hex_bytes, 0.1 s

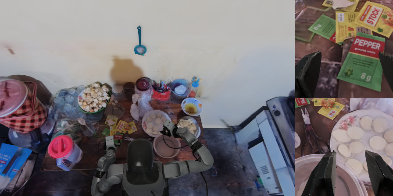R 105 1051 449, -67 62 41, 53 0 85, 37. L -230 1138 403, -11 58 81, 99 -1 14, 75. Camera 1190, 0 83 55, 100 -1 0

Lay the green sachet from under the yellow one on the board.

80080080080080080089B8317DB8488B57F47710E9
